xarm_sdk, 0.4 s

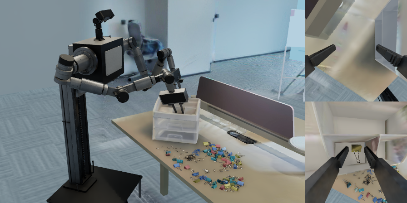R 472 117 179, 21 36 -91, 97 1 23, 36. L 391 391 206, 29 -3 -96, 1 -100 4, 92. Camera 944 -1678 932, -32 88 -34, 94 34 0
right.set_servo_cartesian([472.2, 116.9, 179.3, 165.8, -20.2, 95.3])
right.set_gripper_position(336)
left.set_servo_cartesian([390.9, 391.0, 206.4, 177.8, -16.9, 1.3])
left.set_gripper_position(850)

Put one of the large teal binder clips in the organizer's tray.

right.set_servo_cartesian([472.6, 117.0, 179.2, 165.7, -20.2, 95.3])
right.set_gripper_position(237)
left.set_servo_cartesian([390.8, 391.1, 206.2, 177.8, -16.9, 1.3])
